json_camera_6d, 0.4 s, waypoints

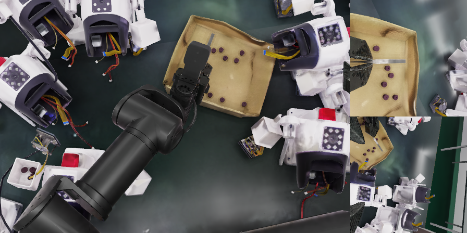R 334 -123 682, -35 -59 73, 90 -43 8, 95. L 69 -141 1005, 25 -50 83, 93 35 -7, 6. Camera 996, 0 -22 -98
{"right": {"position": [0.334, -0.123, 0.682], "rotation": [-0.264, -0.680, -0.684, 0.899, -0.430, 0.081], "gripper": 0.095}, "left": {"position": [0.069, -0.141, 1.005], "rotation": [0.257, -0.792, -0.554, 0.933, 0.353, -0.071], "gripper": 0.006}}

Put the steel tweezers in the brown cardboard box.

{"right": {"position": [0.334, -0.123, 0.682], "rotation": [-0.264, -0.680, -0.684, 0.899, -0.430, 0.081], "gripper": 0.095}, "left": {"position": [0.067, -0.138, 1.020], "rotation": [0.254, -0.793, -0.553, 0.936, 0.346, -0.067], "gripper": 0.000}}
